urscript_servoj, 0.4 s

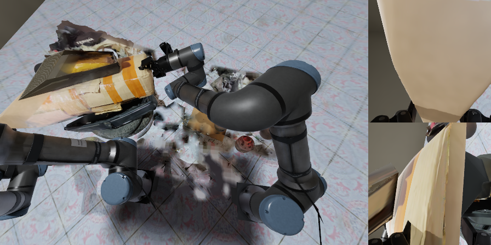R joints -47 -136 -78 3 142 53, 551 317 503, -14 94 -32, 24 -27 -93, 68. L joints 15 -118 -120 31 30 113, 208 945 496, 73 65 -22, -16 -16 -97, 57. Camera 84 5 1017, 37 11 -92, 12 -99 -7
servoj([-0.8271, -2.3755, -1.3647, 0.0588, 2.4768, 0.9267]) # right
rq_move(57) # right
servoj([0.2588, -2.0637, -2.0957, 0.5435, 0.5183, 1.9721]) # left
rq_move(90) # left

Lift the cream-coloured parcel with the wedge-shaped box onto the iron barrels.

servoj([-0.8484, -2.3072, -1.4910, 0.1406, 2.4643, 0.9430]) # right
rq_move(175) # right
servoj([0.2516, -2.0278, -2.1472, 0.5413, 0.4925, 1.9995]) # left
rq_move(205) # left
